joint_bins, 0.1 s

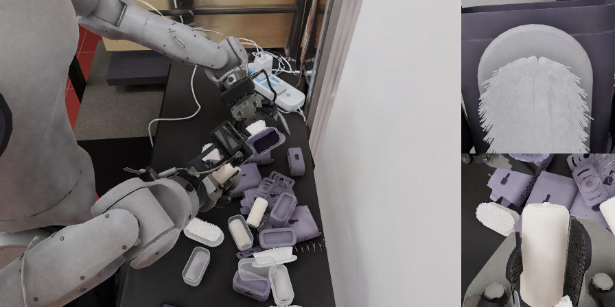R joints -99 -75 77 -131 -53 -7 58, 339 -34 208, 53 69 -49, 58 -72 -39, 27. L joints 65 -55 -55 -86 103 -37 28, 431 57 174, 31 -92 -25, -85 -15 -50, 85. Camera 314 -449 753, 5 64 -76, 100 -8 0

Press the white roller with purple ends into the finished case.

134 123 126 132 128 133 128 0 128 128 128 128 128 128 128 95
